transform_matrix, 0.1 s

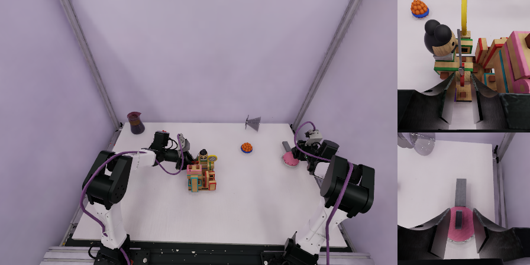R 476 -478 99, 95 6 -31, 7 -100 2, 37. L 368 48 110, 1 -97 -24, -100 -2 3, 24. Camera -126 16 825, 70 2 -71, 2 -100 -1
right matrix: 0.308 0.072 0.949 0.476 0.038 -0.997 0.063 -0.478 0.951 0.017 -0.310 0.099; gripper: 0.037
left matrix: 0.034 -0.999 0.014 0.368 -0.239 -0.022 -0.971 0.048 0.970 0.030 -0.240 0.110; gripper: 0.024

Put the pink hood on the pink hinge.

right matrix: 0.342 0.048 0.939 0.471 0.022 -0.999 0.043 -0.476 0.940 0.006 -0.342 0.083; gripper: 0.036
left matrix: 0.063 -0.997 0.033 0.369 -0.263 -0.048 -0.964 0.053 0.963 0.052 -0.265 0.104; gripper: 0.000
